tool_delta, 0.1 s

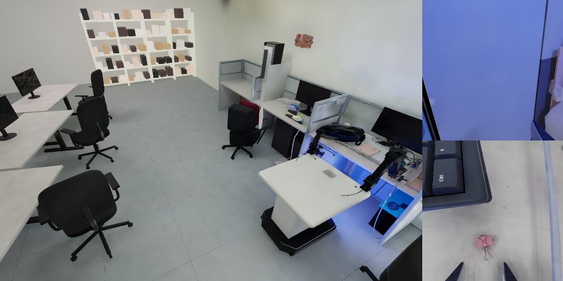R 1827 1386 1435, 66 57 49, 59 1 -81, 32. L 1459 1594 2128, 82 42 40, -38 91 -17, 88. Camera 1719, 0 55 83, 100 0 0

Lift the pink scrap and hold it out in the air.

R500500500500500500499 L502499507501501498500
